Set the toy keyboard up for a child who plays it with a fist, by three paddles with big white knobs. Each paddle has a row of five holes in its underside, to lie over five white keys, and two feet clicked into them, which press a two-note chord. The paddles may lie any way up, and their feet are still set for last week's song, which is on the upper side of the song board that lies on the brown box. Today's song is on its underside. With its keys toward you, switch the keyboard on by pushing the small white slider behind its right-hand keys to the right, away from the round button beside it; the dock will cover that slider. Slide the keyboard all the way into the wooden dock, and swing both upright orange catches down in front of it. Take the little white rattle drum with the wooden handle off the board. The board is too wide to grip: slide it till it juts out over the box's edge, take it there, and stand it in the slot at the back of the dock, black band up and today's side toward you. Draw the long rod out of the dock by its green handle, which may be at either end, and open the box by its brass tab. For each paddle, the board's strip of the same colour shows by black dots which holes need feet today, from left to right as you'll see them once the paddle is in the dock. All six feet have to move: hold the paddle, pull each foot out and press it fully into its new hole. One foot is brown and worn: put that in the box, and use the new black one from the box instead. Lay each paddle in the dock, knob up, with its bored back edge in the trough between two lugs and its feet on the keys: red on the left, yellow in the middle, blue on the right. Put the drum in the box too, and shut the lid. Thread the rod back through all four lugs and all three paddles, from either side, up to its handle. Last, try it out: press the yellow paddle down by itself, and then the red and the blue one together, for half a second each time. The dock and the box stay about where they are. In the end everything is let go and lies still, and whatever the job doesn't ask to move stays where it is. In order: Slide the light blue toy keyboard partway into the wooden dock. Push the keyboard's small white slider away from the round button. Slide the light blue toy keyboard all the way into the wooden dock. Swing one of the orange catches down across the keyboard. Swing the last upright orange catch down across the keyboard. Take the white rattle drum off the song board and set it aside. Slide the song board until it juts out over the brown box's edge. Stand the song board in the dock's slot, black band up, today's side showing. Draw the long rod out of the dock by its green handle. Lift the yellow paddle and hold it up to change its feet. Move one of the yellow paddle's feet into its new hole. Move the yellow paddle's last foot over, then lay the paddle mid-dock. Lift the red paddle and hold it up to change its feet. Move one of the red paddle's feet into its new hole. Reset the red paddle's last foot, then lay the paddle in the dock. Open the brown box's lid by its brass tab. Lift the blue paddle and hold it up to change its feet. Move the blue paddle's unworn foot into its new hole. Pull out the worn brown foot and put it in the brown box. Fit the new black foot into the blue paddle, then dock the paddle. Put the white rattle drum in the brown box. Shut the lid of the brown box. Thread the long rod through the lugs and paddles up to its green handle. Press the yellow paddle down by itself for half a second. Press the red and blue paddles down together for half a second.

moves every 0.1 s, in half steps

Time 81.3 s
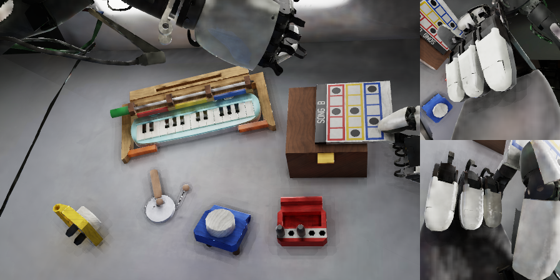C551 R529663370440500580499400499005 L495616384517589543578514439033

hold
hold
hold
hold
hold
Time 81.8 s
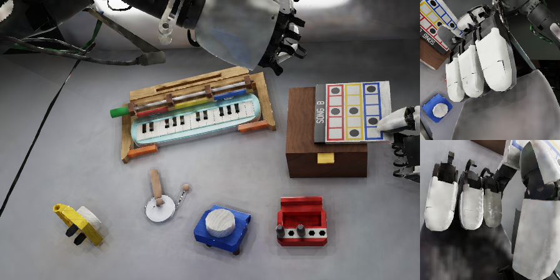C551 R529663370440500580499400500005 L495616384517589543578514439034

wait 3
L492500499514508500496
L486500500528518497500
L480500499530522497500
L474504502530520497500
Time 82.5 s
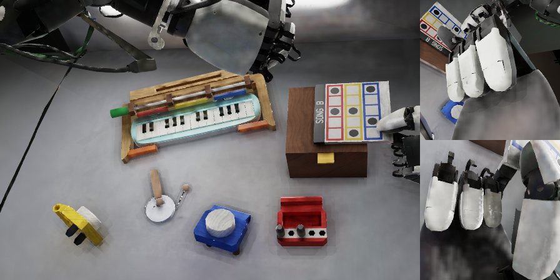C551 R529663370440500580500400500005 L494614384527578556571523433034

L474502502530520495500
L474502502530520495500
L474504502530518497500
L474504502528518497500
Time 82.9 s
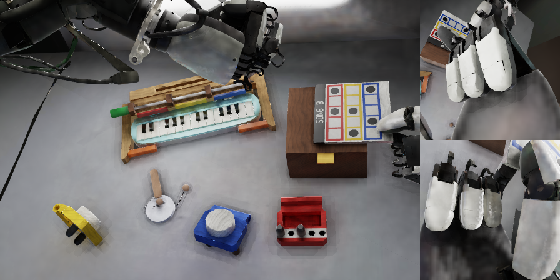C551 R529663370440500580500400500005 L491613384540562567562536430034

L476502502530520497500
L474502504530518497500
L473502507530518495500
L473502509530518495500
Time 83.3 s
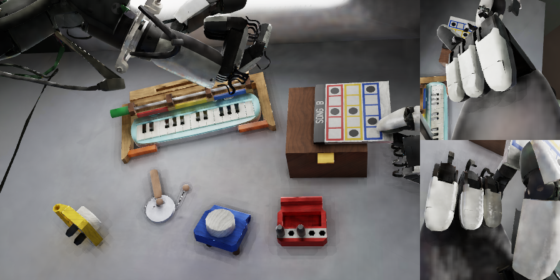C551 R529663370440500580500400500005 L488611384552545572553549431034

L471504509530516497500
L473502509530516497500
L475502506530516497500
L475502508530516497500
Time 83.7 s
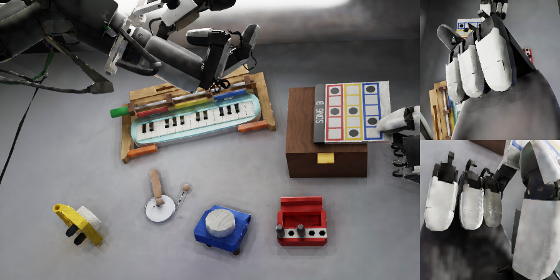C551 R529663370440500580500400500005 L484610385565524572545564438033

L477502508530518497500
L477502508530518497500
L481502505530518497500
L483502505530518497500
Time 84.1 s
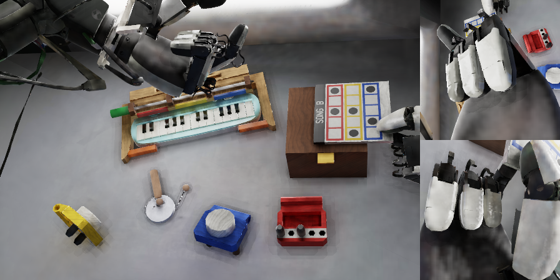C551 R529663370440500580500400500005 L480610385576505565539577449033

L483504505530516497500
L483502507530516497500
L483502505530518497500
L483500507532516497500
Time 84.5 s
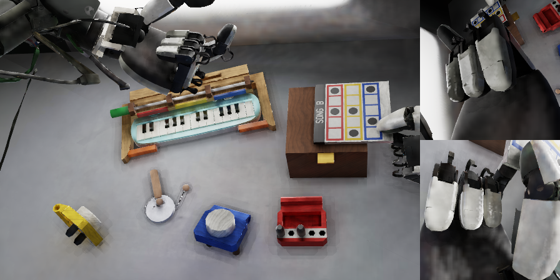C551 R529663370440500580500400500005 L477609385584488553535586463033

L483502507532516497500
L485502507530518497500
L485502507530516497500
L487502506532516499500
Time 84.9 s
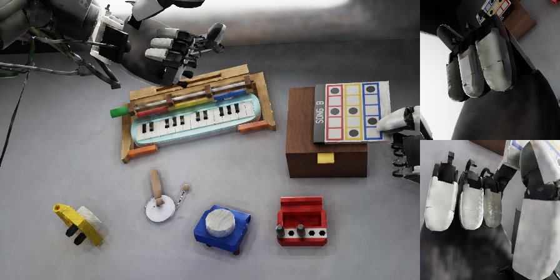C551 R529663370440500580500400500005 L473609385590474536534592481033

R504470501 L487502504532516499500
R508440501 L487500506530516499500
R508448501 L493500505518510499500
R513442496 L493498505518510499500
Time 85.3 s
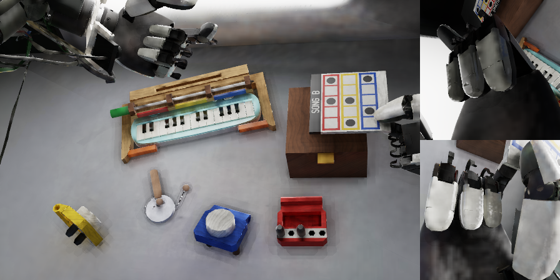C551 R528656370440500580500400500005 L470609386592468521534594495033

R506436489500500500499 L490500502528516499500
R496430466492500514499 L489500506530516499500
R498434452484502523499 L489500506528516499500
R501456457485502519499 L494500503518510501500
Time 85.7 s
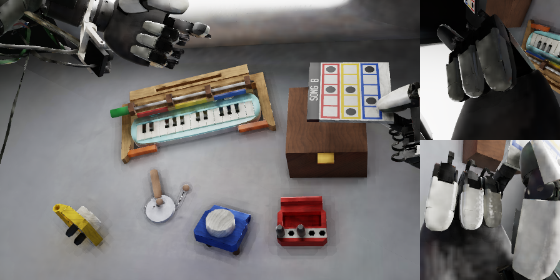C551 R527644365441500580510401507005 L467609386594465503535593510033

R499460456485502519499 L494498503518510501500
R496456450484504523499 L492498501526514500500
R496460454485502519499 L495500505520510499500
R498458454485502519499 L493500505520510501500
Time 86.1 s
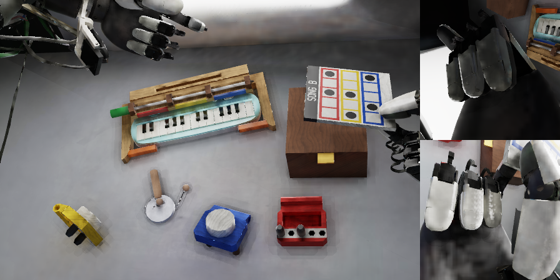C551 R525637356442500581523404517005 L466609386593465489536590522033

R495452448484502523499 L492502501524514500500
R494460454485502521499 L494498503518510499500
R494458454485502521499 L494500503518510501500
R493452448484502523499 L492500499527516502500
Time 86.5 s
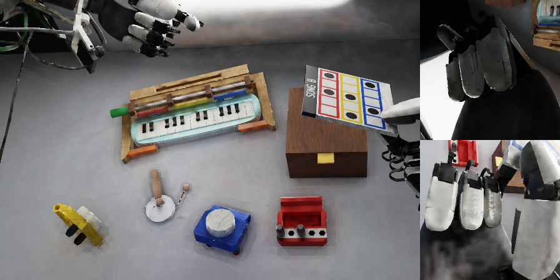C551 R524629348443500582538411526005 L463609386591468474539586533033

R494458454485502519499 L496498503520512501500
R492458455483502521499 L494498503520512501500
R488452451480502528499 L492502499528516499500
R490464463485500519499 L496500501518510499500
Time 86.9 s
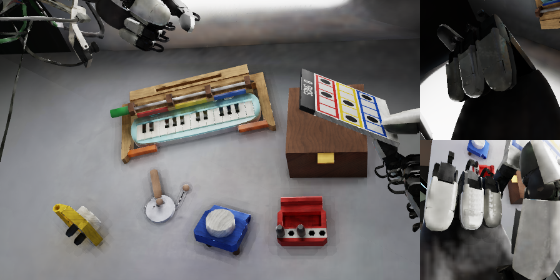C551 R521622338444502583551422536005 L461610387588474460543579543033

R482470475485502519499 L494500503518510501500
R472468478482504525499 L490500502529518501500
R449474484477502534499 L490498502531520501500
R435486497476502537499 L492498503531518501500
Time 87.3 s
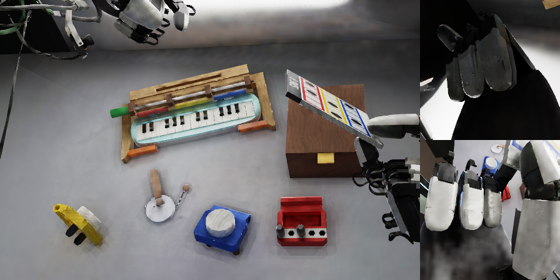C551 R515617336446504584564437544005 L459610387582484445548570553033

R429494514479502534499 L494498501529518501500
R427502525483500529499 L494498501526518500500
R441504522488500522499 L496500499518514501500
R442506526488500522499 L496500499518512501500
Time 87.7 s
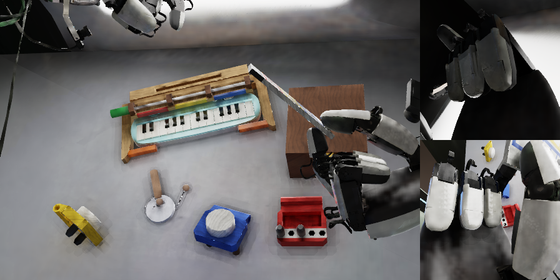C551 R503617341447506585575455549005 L457610387575496434555560559033

R436506531486500525499 L494500499522516500500
R443504532490502524499 L494498499518514501500
R440506530488502524499 L496500501518514501500
R437510533484502525499 L495500497522518500500
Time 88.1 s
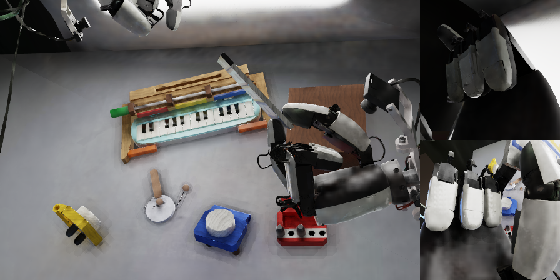C551 R492619347448506585581473552005 L455611388568507427561551561033

R442506530486502523499 L499500496518516501500
R440508528486500523499 L493500497518516501500
R436508531486500525499 L488500500522516500500
R442506530488502522499 L490500500518514501500
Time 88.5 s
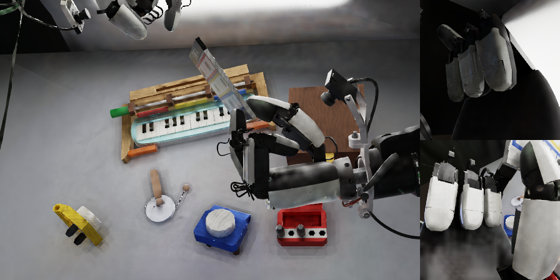C551 R481620353448508585585491553005 L454611387558519421568542560033

R438508529486502523499 L490500500518516501500
R436508531486502523499 L490502500520516501500
R440506530488502522499 L492500499518514501500
R449506523489500518499 L493500497514514500500
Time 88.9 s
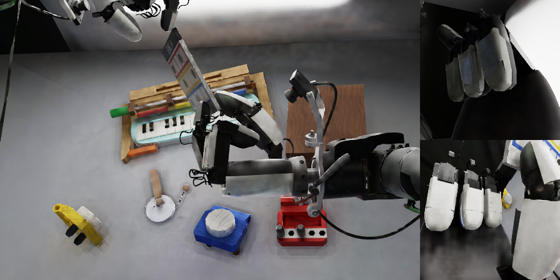C551 R470622359448509585585508551005 L452611387550530418574534558033

R459506519491500516499 L494500499512512500500
R468504518492502514499 L496500499510508500500
R474504515494502511499 L498498498508506501500
R477502510495500509499 L496500499506506501500
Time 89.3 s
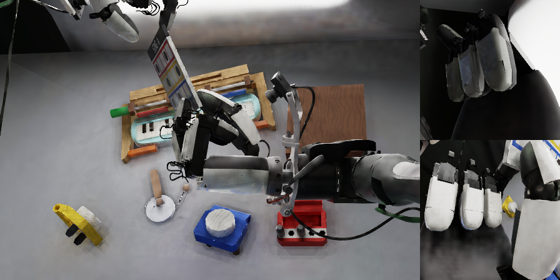C551 R464623362448510585585517550005 L452611387545535418578530555033

R483500509497500507499 L494502501504504501500
R485500509497500507499 L496502501504504501500
R487500508497500507499 L498500500504504501500
R491498506
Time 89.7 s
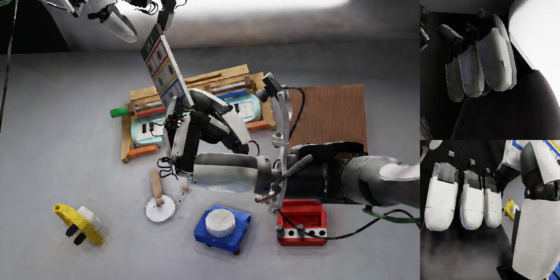C551 R461623363448510585584521550005 L451611387543538418579528554033

R496498503 L494502499514512500500
L490504500526522500500
L493500497516516501500
L495498497
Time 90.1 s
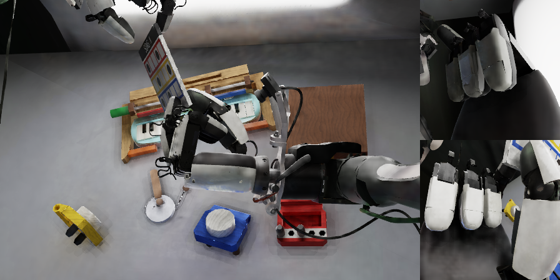C551 R461623363447510584584522550005 L450612388535548419584522549033

hold
hold
hold
hold
L503506491
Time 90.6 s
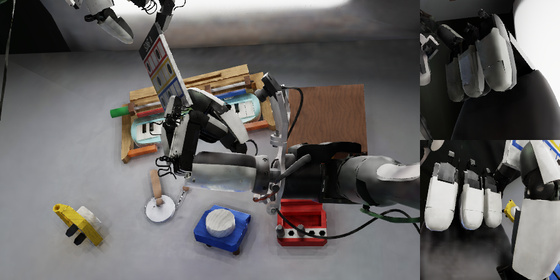C551 R461623364447510585584522550005 L450612387534548419584523549033

L503512483
L503514481
L497514484
L498512488
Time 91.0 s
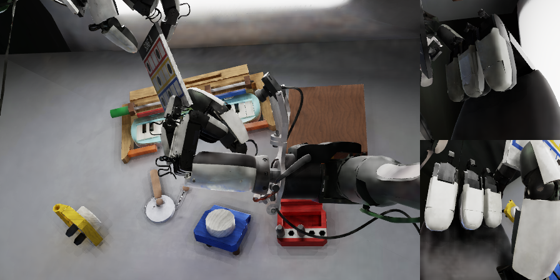C551 R461623364447510585584522550005 L451613384534548419584523549033

L498510488
L500510490
L500508490
L501508492
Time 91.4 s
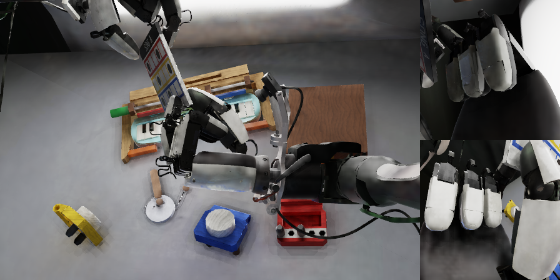C551 R461623364447510585584522550005 L451615382534548419584523549033

L499504494500498500467
L498502498500498500467
L498502500500500500482
hold
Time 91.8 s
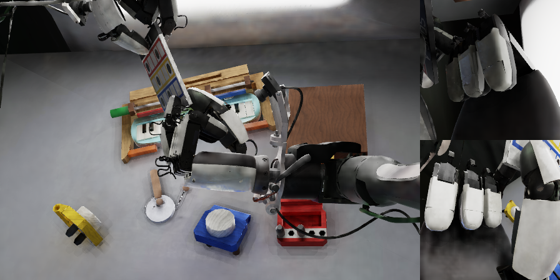C551 R461623363447509585584522550005 L451615382535548419584522549004

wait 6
R500500500500502500531
R500500500500502500531
R500500500500500500522
R498502498500498498514
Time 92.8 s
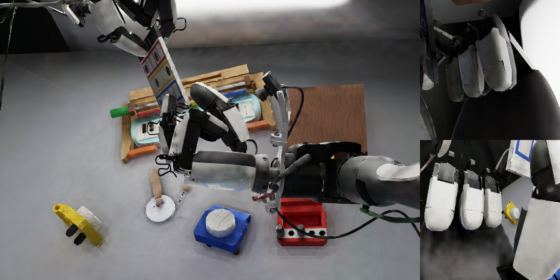C551 R461622364448509585584522549022 L451616382534549419584523549004

R498502498500500498510 L502496498
R498502498500500500507 L502496498
R500500500500500500506
R500500500500500500505
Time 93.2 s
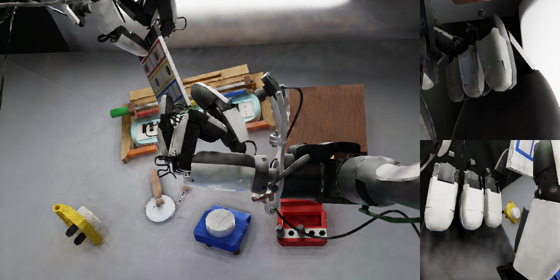C551 R461623364448509585584522549025 L451616382534548419584523549004

R500500500500500500505
R509500490500500500505
R515498481
R514500477
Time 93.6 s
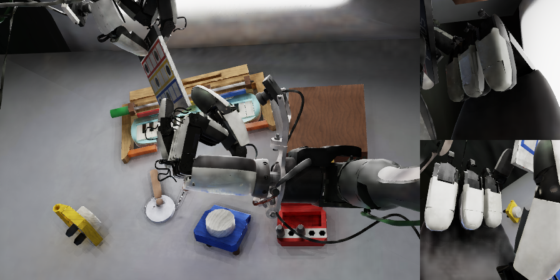C551 R462622362448509585584523550026 L451616382534548419584523549004

R517498483
R514498485
R512498486
R512500486
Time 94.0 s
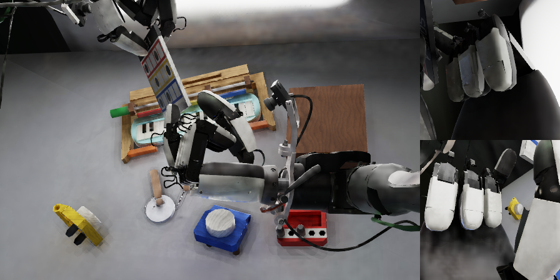C551 R464622359448509585584522550026 L451616382534548419584523549004

R512500486
R510500490
R507500495
R504500499
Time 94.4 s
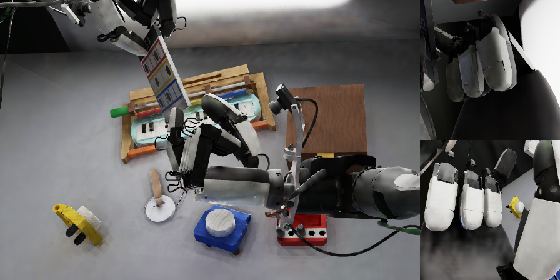C551 R465622357447509585584522550026 L451616382534548419584523549004

hold
hold
L483494517510488509500
L465488534517476517500
L457484546522470521500
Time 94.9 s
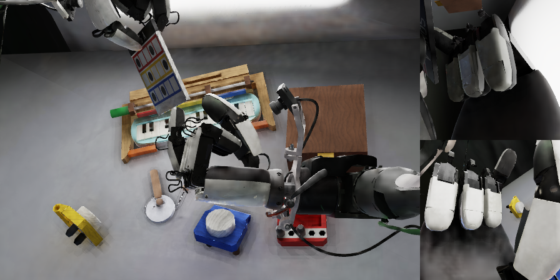C551 R465622357448509585584522550026 L447615385538556426576527559004

L453484547522470521500
L461492543522472521500
L470496540522472521500
L482506538522474521500
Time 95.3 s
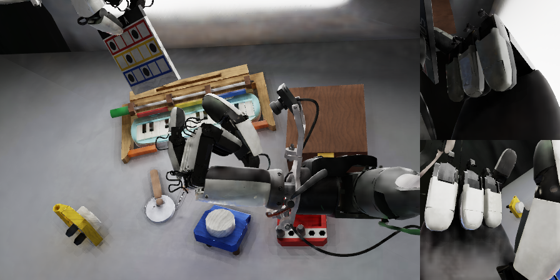C551 R465622357448509585584522550026 L440614394543571444556528578004

L492512536522476523500
L500520535520476523500
L506526534520476523500
L516536534520476525500
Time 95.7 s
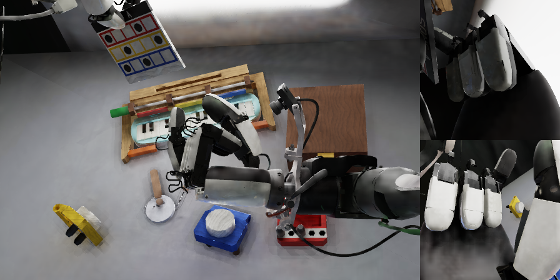C551 R465622357448509585584522550026 L438617402543583463533524591004

L524540532520478525500
L530546531520478525500
L532550531518476525500
L534552531519478527500
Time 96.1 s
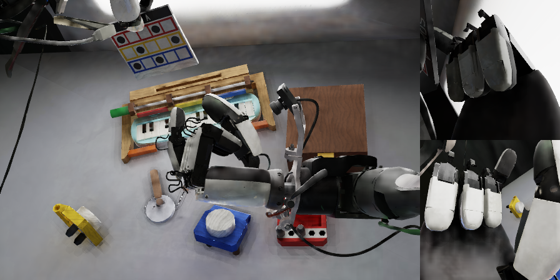C551 R465622357448509585584522550026 L442625409535592483511514598004

L537552528517478528500
L529534515509488519500
L530530511509490515500
L525530516513486514500
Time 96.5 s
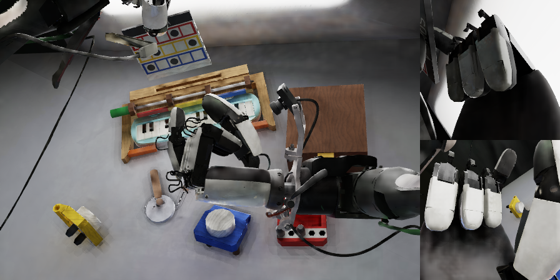C551 R465622357448509585584522550026 L446632413527596495497506600004

L517530519511486518500
L515524508504492513500
L517520503503498506500
L511518504503498504500
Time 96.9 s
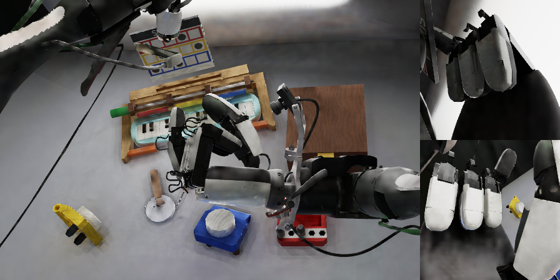C551 R465622357448509585584522550026 L449636415521598500491502600004

L503518504
L501518504
L501516504
L501516504503500504500
